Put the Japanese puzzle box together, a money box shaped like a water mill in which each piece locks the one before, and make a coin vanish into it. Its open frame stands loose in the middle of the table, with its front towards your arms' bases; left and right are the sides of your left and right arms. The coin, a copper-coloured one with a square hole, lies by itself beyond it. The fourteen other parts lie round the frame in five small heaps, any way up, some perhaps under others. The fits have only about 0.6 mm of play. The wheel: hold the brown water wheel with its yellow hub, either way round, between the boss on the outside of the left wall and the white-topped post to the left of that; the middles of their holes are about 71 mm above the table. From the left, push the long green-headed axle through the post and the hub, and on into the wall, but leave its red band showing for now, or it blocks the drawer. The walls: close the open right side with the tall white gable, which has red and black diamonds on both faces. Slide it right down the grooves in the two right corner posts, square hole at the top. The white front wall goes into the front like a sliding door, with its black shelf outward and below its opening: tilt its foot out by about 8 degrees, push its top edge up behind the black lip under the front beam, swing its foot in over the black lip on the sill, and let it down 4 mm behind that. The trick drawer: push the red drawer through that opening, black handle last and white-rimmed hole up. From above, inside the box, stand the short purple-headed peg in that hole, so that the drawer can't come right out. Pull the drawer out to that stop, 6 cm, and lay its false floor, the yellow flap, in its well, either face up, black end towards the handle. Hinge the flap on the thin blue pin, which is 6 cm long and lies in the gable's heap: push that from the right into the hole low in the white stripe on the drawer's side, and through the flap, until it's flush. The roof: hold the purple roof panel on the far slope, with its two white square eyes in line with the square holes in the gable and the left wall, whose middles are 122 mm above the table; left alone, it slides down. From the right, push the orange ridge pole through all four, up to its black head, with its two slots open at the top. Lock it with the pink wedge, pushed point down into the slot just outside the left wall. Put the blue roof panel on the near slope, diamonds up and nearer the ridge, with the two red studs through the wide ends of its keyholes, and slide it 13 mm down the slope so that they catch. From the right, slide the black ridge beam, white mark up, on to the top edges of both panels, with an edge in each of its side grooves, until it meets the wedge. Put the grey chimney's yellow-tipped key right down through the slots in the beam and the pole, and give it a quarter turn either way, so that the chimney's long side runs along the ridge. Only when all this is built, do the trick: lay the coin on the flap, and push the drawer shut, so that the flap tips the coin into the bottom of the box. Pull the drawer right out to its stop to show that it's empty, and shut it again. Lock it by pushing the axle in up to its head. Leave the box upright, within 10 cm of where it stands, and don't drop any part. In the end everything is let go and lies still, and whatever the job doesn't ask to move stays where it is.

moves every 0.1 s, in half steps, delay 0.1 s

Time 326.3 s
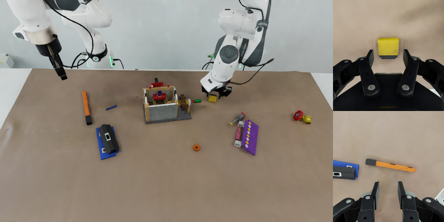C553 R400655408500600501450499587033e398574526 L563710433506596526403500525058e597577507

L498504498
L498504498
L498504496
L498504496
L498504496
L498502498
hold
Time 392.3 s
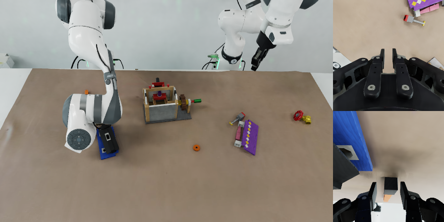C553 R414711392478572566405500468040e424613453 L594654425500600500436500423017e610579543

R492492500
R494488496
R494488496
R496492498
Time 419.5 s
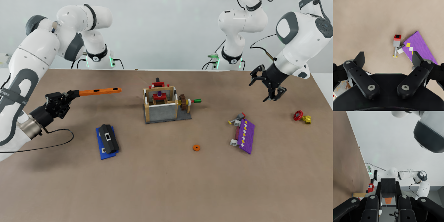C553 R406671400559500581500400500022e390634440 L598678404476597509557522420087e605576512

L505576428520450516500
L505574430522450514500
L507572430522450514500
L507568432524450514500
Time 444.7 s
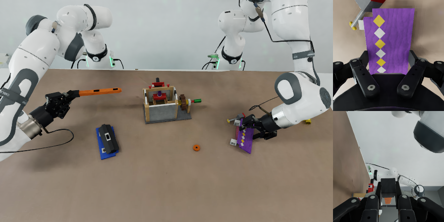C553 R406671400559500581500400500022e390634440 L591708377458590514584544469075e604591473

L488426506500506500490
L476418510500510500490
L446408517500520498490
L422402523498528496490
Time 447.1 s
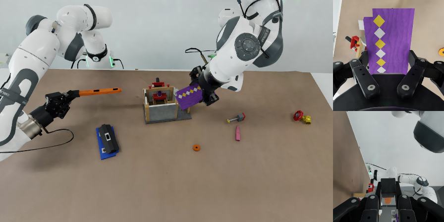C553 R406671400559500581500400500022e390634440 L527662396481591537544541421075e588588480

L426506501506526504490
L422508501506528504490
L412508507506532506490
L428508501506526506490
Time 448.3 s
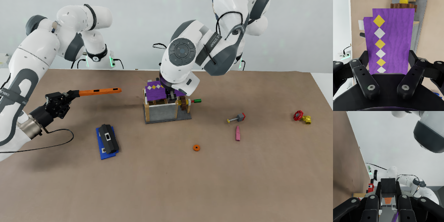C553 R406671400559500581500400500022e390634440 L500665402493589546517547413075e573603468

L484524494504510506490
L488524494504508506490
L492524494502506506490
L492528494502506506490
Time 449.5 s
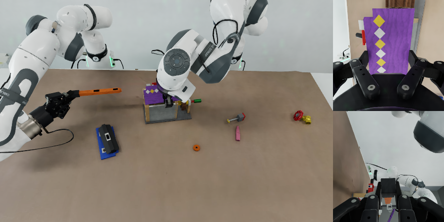C553 R406671400559500581500400500023e390634440 L499670401493588547515547413075e572606466

L494514500502504506490
L496510500
L498504500
hold
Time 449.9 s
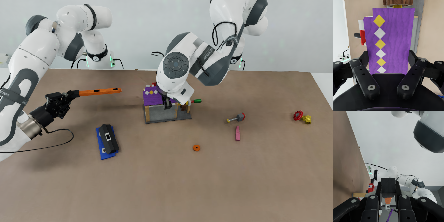C553 R406671400559500581500400500023e390634440 L498672402493588547512548413075e572606465

hold
hold
hold
hold
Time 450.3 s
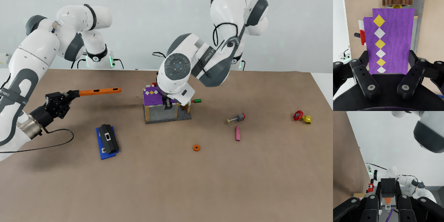C553 R406671400559500581500400500023e390634440 L498672401492587548512548413075e572607465

hold
L498504502
L498510500
L498512500
L500510502
L500508502
L500506502
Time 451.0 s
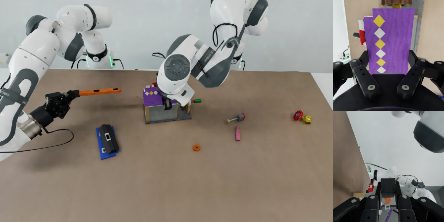C553 R406671400559500581500400500023e390634440 L498673401492588548512548413075e572607465

hold
L500508500
L500514500
L500514500
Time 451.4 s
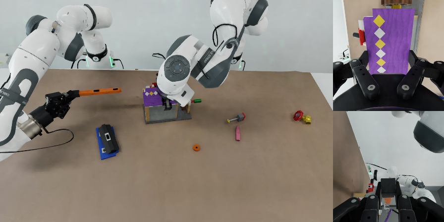C553 R406671400559500581500400500023e390634440 L498674401492588548512548413075e572607465

L500510500
L500506500
hold
hold
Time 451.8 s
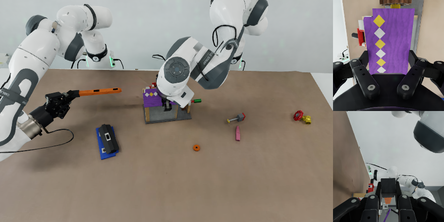C553 R406671400559500581500400500023e390634440 L498675401492587548512548413075e572607465

L500508500500498498490
L500514498
L500512498
L500508498
L500506498
hold
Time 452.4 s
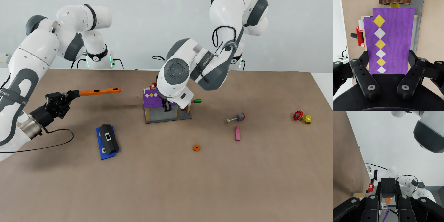C553 R406671400559500581500400500023e390634440 L498676401492587548512549413075e572607465

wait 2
L500506498
L500508498
L500510498
L500512498
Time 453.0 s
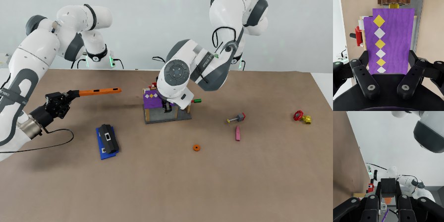C553 R406671400559500581500400500023e390634440 L498677401492587548513549414075e572607465

L500512500
L498510500
L498510502
L498508502
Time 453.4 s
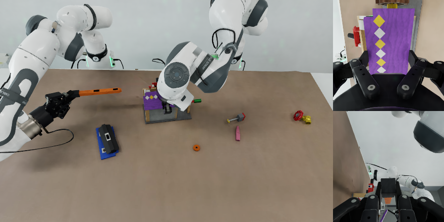C553 R406671400559500581500400500023e390634440 L498679401492587548513549414075e572607464

L500508502
L500510502
L500510502
L500510502
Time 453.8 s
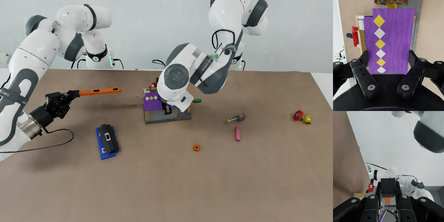C553 R406671400559500581500400500023e390634440 L498681401492587548514549414075e572607464

L500510502
L500510502
L500510502
L500510502
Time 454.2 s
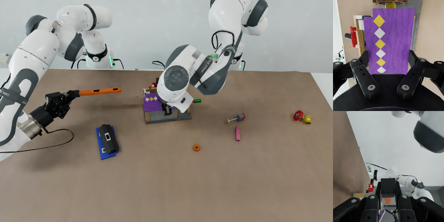C553 R406671400559500581500400500023e390634440 L498682401492587548514549414075e572607464

L500510502
L500510502
L500506502
hold
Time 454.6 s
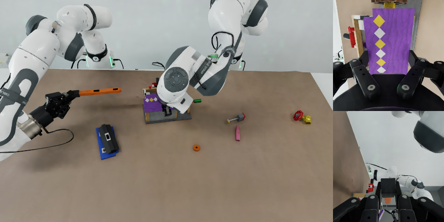C553 R406671400559500581500400500023e390634440 L498683401492587548514549414075e572607464

hold
hold
hold
hold
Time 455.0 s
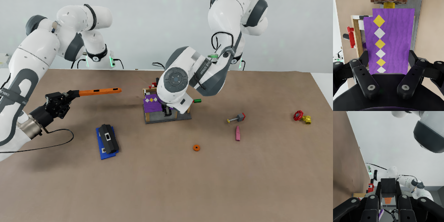C553 R406671400559500581500400500023e390634440 L498684401492587548514549414075e572607464

hold
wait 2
R520514498
R540530497
R558552497
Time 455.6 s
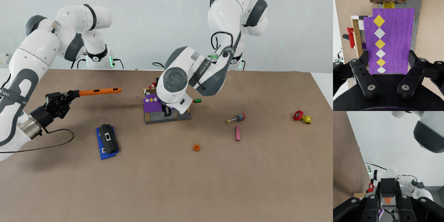C553 R407672400559500581500400500023e391635440 L498684401492587548513548414075e572607465

R566564497
R564564499
R560550503502502498490
R552534503
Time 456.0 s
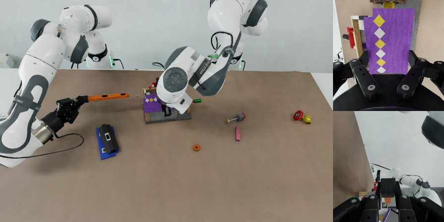C553 R415681399557500582501400500023e395638439 L498684401492587548513548414075e572607465

R546522505
R534512503
R532504505500506498490
R532500505500506498490
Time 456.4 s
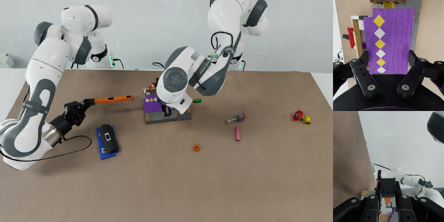C553 R419684400556500583501400499023e397639438 L498684401492588548513548413075e572607465

R534498505500506498490
R536498507500506498490
R538496507500506498490
R536494507500506500490
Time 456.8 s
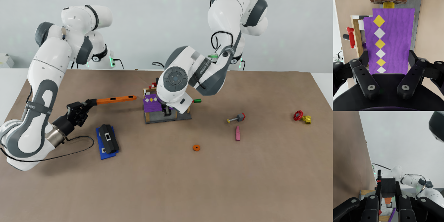C553 R421685400556499583500400499023e398639438 L498683401492588548513548413075e572607465

R530492506500508500490
R526490506500508500490
R520488504500508500490
R518488504498508500490
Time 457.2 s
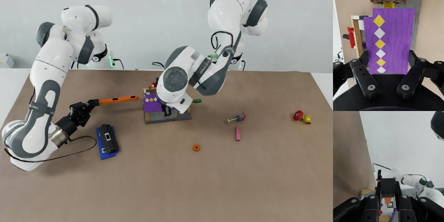C553 R423685400556499583500400499023e400638439 L498684401492588548513548413075e572607465

R518488504498508500490
R518488504500508500490
R516488506500506498490
R510492508
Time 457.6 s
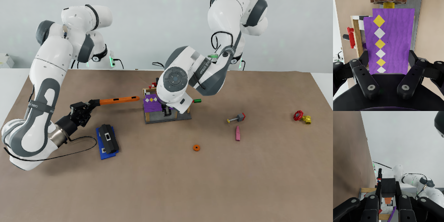C553 R425684399557501582500400501023e400636439 L498684401492588548513548413075e572607465

R504498510504504500490
R498506510506502500490
R494510508
R492510506
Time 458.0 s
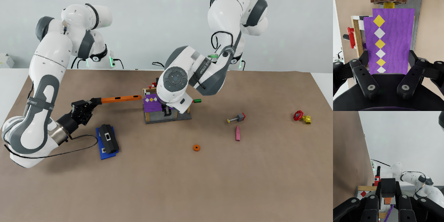C553 R426683400559499581499400500023e401633440 L498684401492588548513548413075e572607465

R494506502
R494504500
R494502498
R494502498
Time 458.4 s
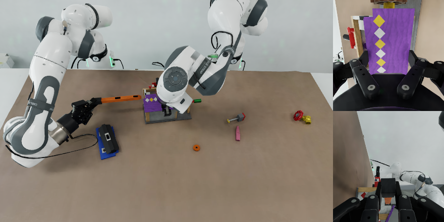C553 R426684401559498581500400498023e401633440 L498684401492588548513548413075e572607465

R496502496
R496502496
R496502496
R496502496
R496502498
